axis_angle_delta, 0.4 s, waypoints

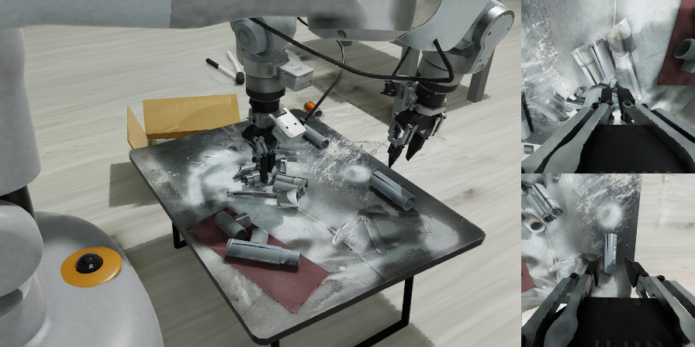R 654 -112 347, 1 26 -97, 100 -2 1, 40. L 460 38 290, 0 1 -100, -98 -20 0, 10. Camera 28 -651 823, 44 72 -54, 85 -52 0

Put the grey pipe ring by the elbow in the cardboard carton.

right position: -0.1 0.0 0.0; rotation: 0.25 0.22 0.94 0.7; gripper: 4.1
left position: 0.1 -0.1 3.1; rotation: -0.42 -0.66 0.62 0.4; gripper: 0.0
